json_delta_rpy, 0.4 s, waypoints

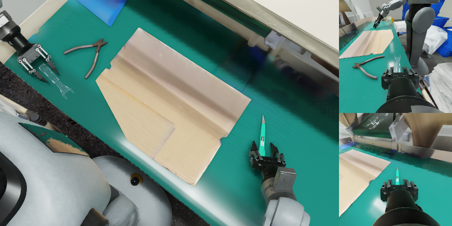R 458 -320 12, 65 39 -65, 51 -86 -1, 53. L 216 378 12, -9 -76 -64, -99 12 0, 42. Camera 116 -206 961, 24 19 -95, 61 -79 0

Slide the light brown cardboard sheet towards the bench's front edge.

{"right": {"position": {"x": 7.7, "y": 21.8, "z": 44.6}, "rotation": {"roll": -0.2, "pitch": -0.1, "yaw": 3.6}, "grip": 0.53}, "left": {"position": {"x": 0.8, "y": -0.4, "z": 29.7}, "rotation": {"roll": 0.0, "pitch": -0.2, "yaw": 0.0}, "grip": 0.42}}
